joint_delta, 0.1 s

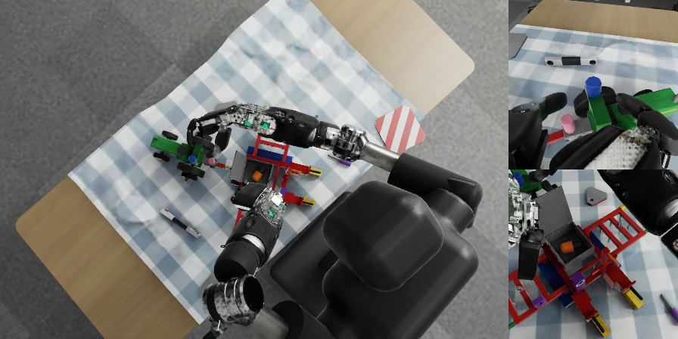R joints -90 -11 17 -41 12 27 38, 505 109 157, -15 85 -51, 98 18 0, 50, tips 15 13 146, -2 86 141, -2 40 81, -17 39 79, -33 39 78. L joints -149 38 -130 -112 109 54 26, 301 97 143, -15 1 -99, 99 5 -15, 38, tips 6 23 147, 21 83 137, 14 40 79, 28 40 75, 44 41 72. Camera 292 112 1104, 7 -7 -99, -70 -72 0

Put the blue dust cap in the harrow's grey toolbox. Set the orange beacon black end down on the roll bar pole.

R500500500500500500500498t500500500i500500500 L477458472496609459569499t500500500i500499500
